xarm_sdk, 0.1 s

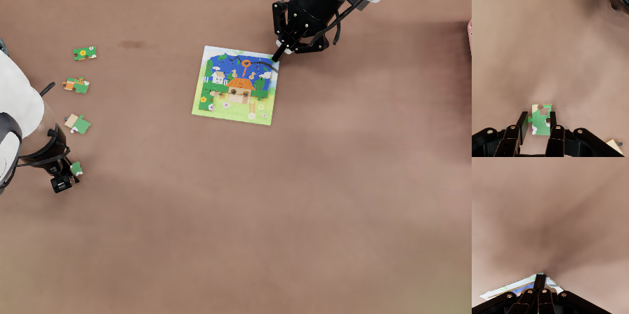R 501 -103 18, -35 44 -83, -69 -72 -10, 0. L 256 267 16, -5 -3 -100, 89 46 -6, 30. Camera -4 -24 866, 33 0 -94, 3 -100 1
right.set_servo_cartesian([500.8, -103.3, 18.1, -173.2, 33.7, -39.9])
right.set_gripper_position(0)
left.set_servo_cartesian([256.4, 267.3, 16.2, -176.8, 0.1, 117.3])
left.set_gripper_position(284)

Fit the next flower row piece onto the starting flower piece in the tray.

right.set_servo_cartesian([500.7, -103.5, 18.2, -173.2, 33.7, -39.9])
right.set_gripper_position(4)
left.set_servo_cartesian([255.3, 265.2, 32.6, -176.4, 0.0, 116.8])
left.set_gripper_position(189)
